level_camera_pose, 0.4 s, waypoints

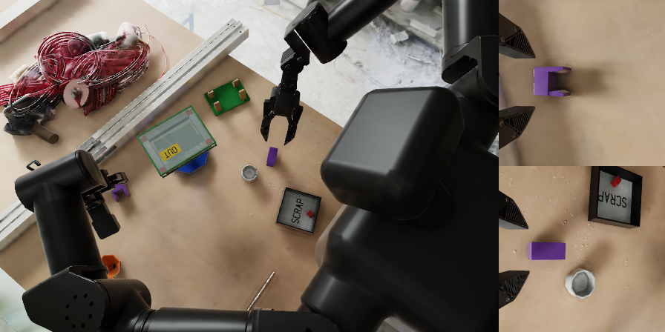R 82 900 342, -11 86 -49, -98 -1 20, 51. L -401 899 199, -12 96 23, -89 0 -46, 60. Camera 964, 0 96 27, 100 0 0
R520725336489586451402499520051 L400725300488596523411500454060

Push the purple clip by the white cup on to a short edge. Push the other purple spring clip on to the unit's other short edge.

R519736330488587451403499522050 L399736302488596523411500454062
